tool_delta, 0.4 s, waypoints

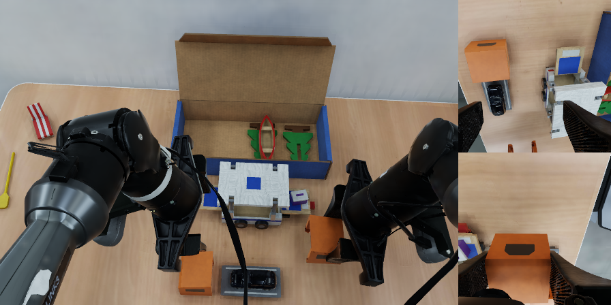R 148 557 232, -30 95 2, -6 0 -100, 53. L -42 521 247, 30 94 13, 5 -15 99, 76. Camera 655, 0 83 56, 100 0 0

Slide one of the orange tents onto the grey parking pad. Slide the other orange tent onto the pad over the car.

R498538562499499499459 L540452544518498492496
